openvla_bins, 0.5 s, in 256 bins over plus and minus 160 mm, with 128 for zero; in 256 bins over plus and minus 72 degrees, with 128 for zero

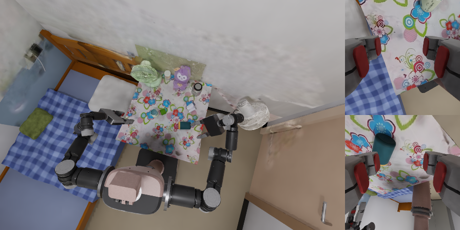R 193 130 1224, -49 27 83, 42 91 -5, 99. L -372 24 1219, 26 5 96, 77 59 -24, 94. Camera 1338, 0 -24 -97

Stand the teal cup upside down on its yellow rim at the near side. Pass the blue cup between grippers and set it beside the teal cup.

98 95 153 115 119 174 236 229 101 156 147 151 162 236
